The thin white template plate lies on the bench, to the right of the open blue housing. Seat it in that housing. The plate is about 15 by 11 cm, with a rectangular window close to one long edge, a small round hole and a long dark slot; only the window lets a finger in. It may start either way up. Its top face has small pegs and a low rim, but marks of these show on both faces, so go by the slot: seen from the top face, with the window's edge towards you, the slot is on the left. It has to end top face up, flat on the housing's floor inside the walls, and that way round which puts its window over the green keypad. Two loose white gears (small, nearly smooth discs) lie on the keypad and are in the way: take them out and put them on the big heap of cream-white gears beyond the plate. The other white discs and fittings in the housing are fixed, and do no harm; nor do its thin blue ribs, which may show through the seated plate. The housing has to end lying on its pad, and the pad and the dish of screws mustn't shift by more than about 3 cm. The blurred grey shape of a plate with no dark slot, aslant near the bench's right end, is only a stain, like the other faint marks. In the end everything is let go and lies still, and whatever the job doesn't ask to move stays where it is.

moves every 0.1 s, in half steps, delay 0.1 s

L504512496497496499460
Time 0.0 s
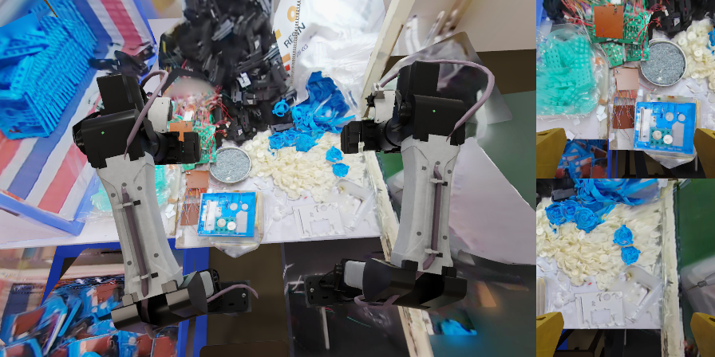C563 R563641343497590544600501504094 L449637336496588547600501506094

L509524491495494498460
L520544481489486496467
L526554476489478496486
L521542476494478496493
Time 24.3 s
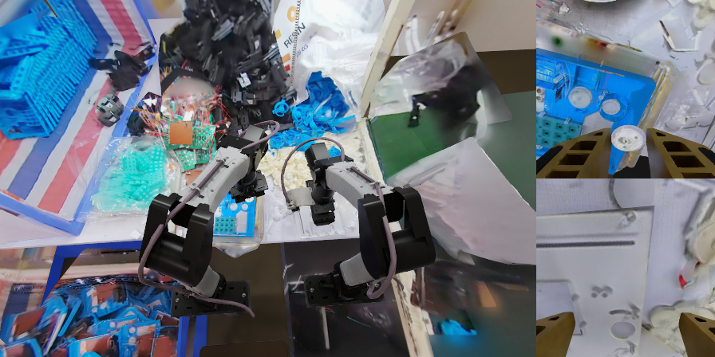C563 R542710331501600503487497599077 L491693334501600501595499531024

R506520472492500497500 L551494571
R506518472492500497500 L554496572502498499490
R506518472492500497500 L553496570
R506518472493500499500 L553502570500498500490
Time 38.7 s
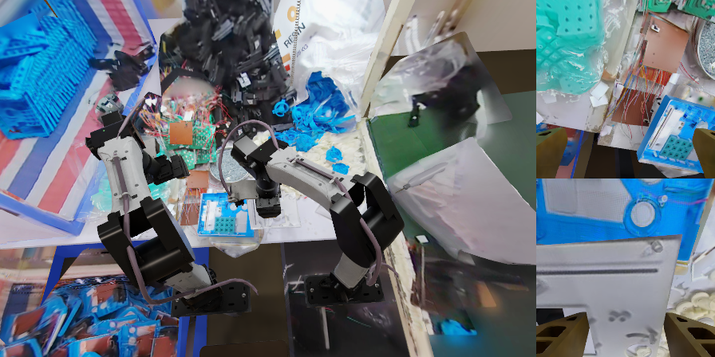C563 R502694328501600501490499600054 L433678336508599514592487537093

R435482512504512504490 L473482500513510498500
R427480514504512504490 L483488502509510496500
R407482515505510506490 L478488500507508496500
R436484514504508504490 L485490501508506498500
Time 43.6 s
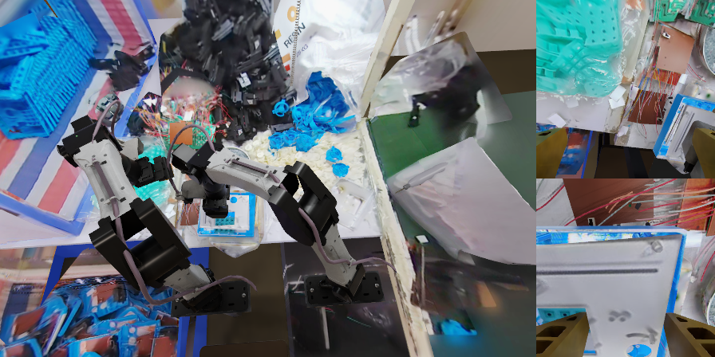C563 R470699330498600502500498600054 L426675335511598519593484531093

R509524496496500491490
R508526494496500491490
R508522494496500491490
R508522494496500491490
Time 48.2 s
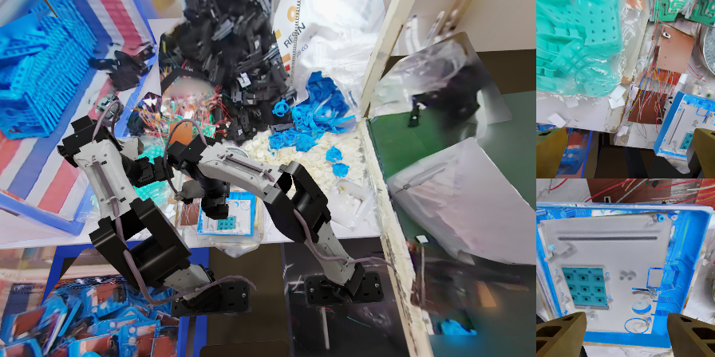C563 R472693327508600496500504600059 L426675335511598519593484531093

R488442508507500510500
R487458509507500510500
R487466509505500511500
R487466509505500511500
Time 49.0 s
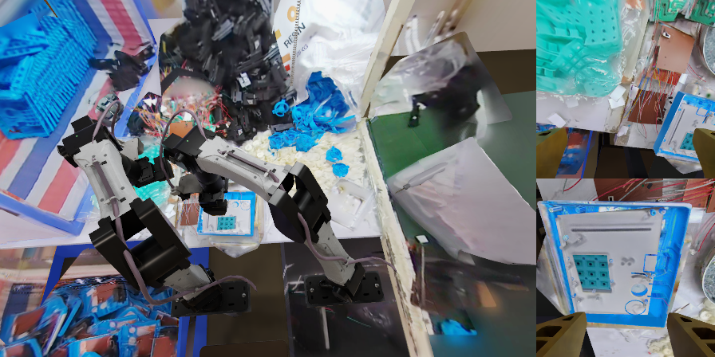C563 R472688327508600496500504600059 L426675335511598519593484531093

R487472509505500511500
R487472506505500511500
R487472506504500509500
R489472505504500509500
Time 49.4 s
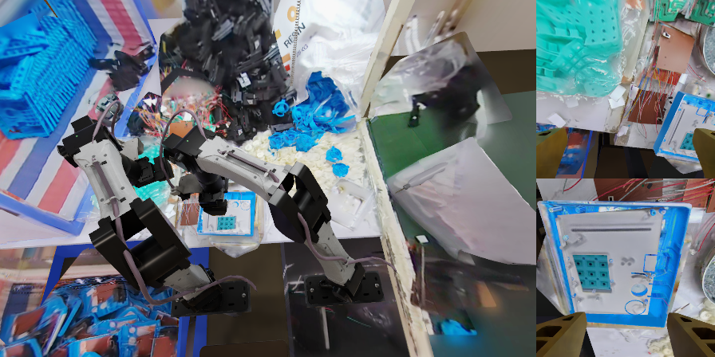C563 R472688327508600496500504600059 L426675335511598519593484531093

R487472509507500510500
R487472509507500510500
R488472508506500508500
R488472508504500509500
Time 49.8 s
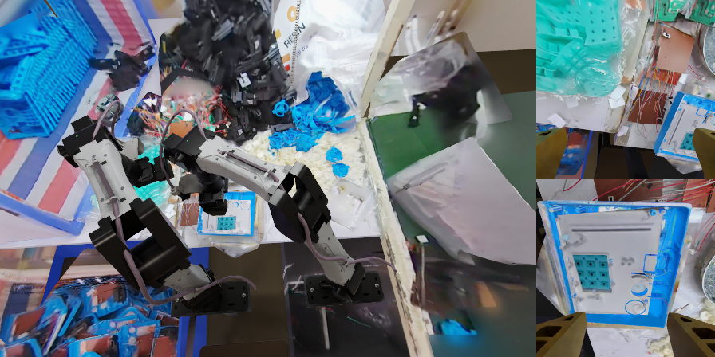C563 R472688327508600496500504600059 L426675335511598519593484531093

R487472509505500511500
R486472507505500511500
R486472507507500510500
R487472506506500508500
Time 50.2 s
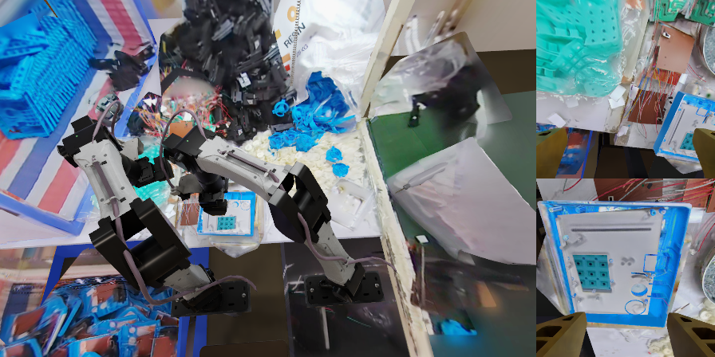C563 R472688327508600496500504600059 L426675335511598519593484531093

R488472508504500509500
R487472509505500511500
R487472509505500511500
R486472507507500510500
R487472506507500510500
R488472508506500508500
R490472507504500509500
R488472508505500511500
R487472509505500511500
R487472506504500509500
R487472506506500508500
R486472507507500510500
R487472509507500510500
R488472508505500511500
R488472508504500509500
done
